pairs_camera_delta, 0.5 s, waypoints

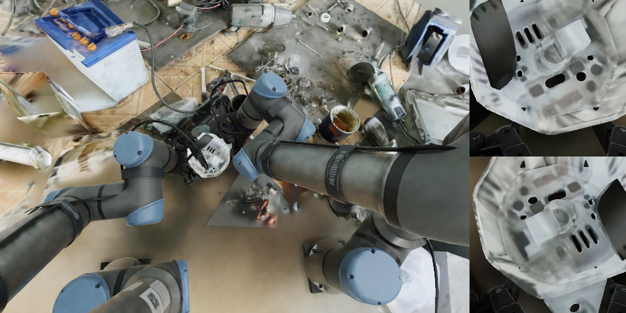R -33 -23 788, -41 50 76, -50 -82 27, 72. L -144 36 756, 23 17 96, 51 82 -26, 65. Camera 757, 7 -34 -94

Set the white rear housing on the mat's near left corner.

R: position x=+4 y=-9 z=-32 rotation rx=+0.0 ry=-0.1 rz=+0.0 grip=+1 | L: position x=+7 y=-12 z=-31 rotation rx=+0.1 ry=+0.0 rz=+0.0 grip=-1
